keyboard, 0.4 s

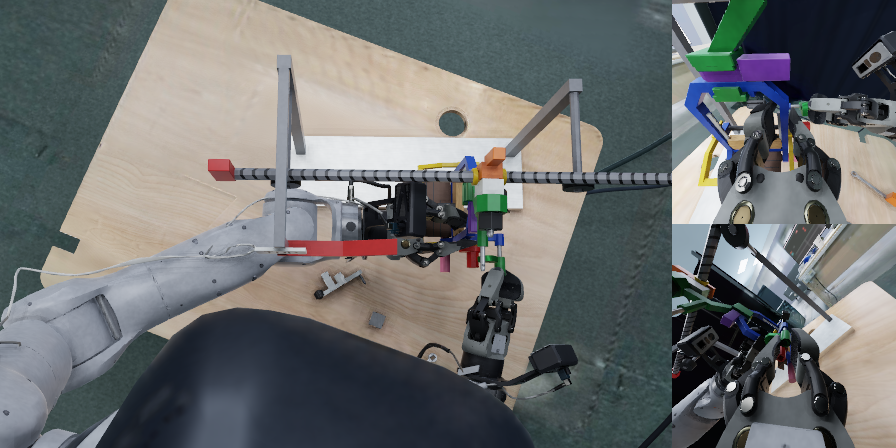R 227 912 75, 20 -12 97, 62 78 -3, 14. L 182 893 129, 100 0 -2, -2 2 -100, 15. Camera 1092, 0 99 16, 100 0 0

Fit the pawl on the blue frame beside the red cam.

R> w10 x14 L> w1 x15
